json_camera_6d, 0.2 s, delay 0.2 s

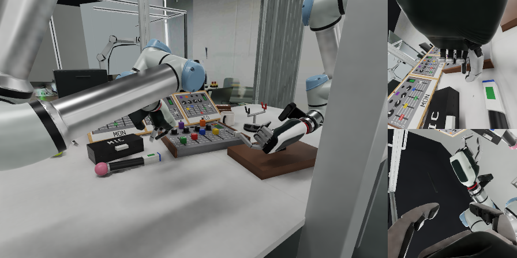R 189 3 773, -90 -38 20, -41 65 -64, 47, tips 29 100 208, 30 160 208, 11 102 144, -14 105 142, -31 108 141. L -170 48 900, -46 74 49, 45 -28 85, 19, tips -29 100 210, -31 135 209, -14 98 148, 10 103 143, 26 109 141. Camera 398, 0 -95 -31
{"right": {"position": [0.189, 0.003, 0.773], "rotation": [-0.115, 0.657, 0.745, -0.413, 0.651, -0.637], "gripper": 0.047, "thumb": [0.029, 0.100, 0.208], "index": [0.030, 0.160, 0.208], "middle": [0.011, 0.102, 0.144], "ring": [-0.014, 0.105, 0.142], "little": [-0.031, 0.108, 0.141]}, "left": {"position": [-0.170, 0.048, 0.900], "rotation": [-0.767, -0.608, 0.205, 0.450, -0.282, 0.847], "gripper": 0.019, "thumb": [-0.029, 0.100, 0.210], "index": [-0.031, 0.135, 0.209], "middle": [-0.014, 0.098, 0.148], "ring": [0.010, 0.103, 0.143], "little": [0.026, 0.109, 0.141]}}

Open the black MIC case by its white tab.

{"right": {"position": [0.189, 0.003, 0.773], "rotation": [-0.116, 0.657, 0.745, -0.413, 0.650, -0.637], "gripper": 0.053, "thumb": [0.029, 0.100, 0.208], "index": [0.030, 0.160, 0.208], "middle": [0.011, 0.102, 0.144], "ring": [-0.014, 0.105, 0.142], "little": [-0.031, 0.108, 0.141]}, "left": {"position": [-0.251, 0.073, 0.883], "rotation": [-0.560, -0.794, 0.237, 0.652, -0.245, 0.718], "gripper": 0.017, "thumb": [-0.029, 0.100, 0.210], "index": [-0.031, 0.135, 0.210], "middle": [-0.014, 0.098, 0.148], "ring": [0.010, 0.103, 0.143], "little": [0.026, 0.109, 0.141]}}
